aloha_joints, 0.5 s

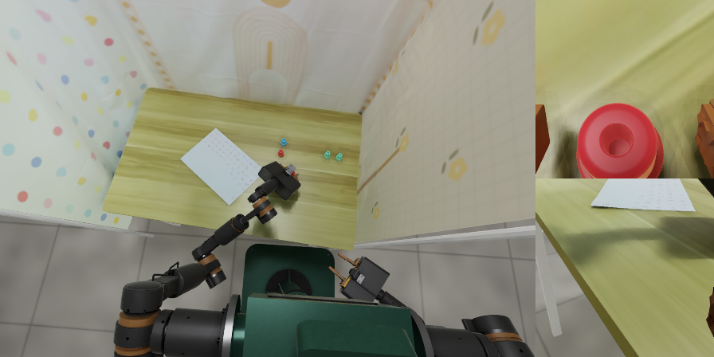R joints 65 -63 34 125 -53 -7 -139, 165 -108 116, 56 82 -15, 83 -56 0, 47. L joints -104 -102 144 -107 11 77 -11, 500 50 32, 54 -46 -70, -65 -76 -1, 39. Camera 176 123 1042, 28 2 -96, 7 -100 0
[-1.808, -1.777, 2.505, -1.871, 0.187, 1.347, -0.199, 0.54, 1.136, -1.105, 0.585, 2.181, -0.920, -0.120, -2.424, 0.65]

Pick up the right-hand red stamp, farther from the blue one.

[-1.812, -1.779, 2.504, -1.872, 0.186, 1.351, -0.199, 0.10, 1.136, -1.105, 0.585, 2.181, -0.920, -0.120, -2.424, 0.64]
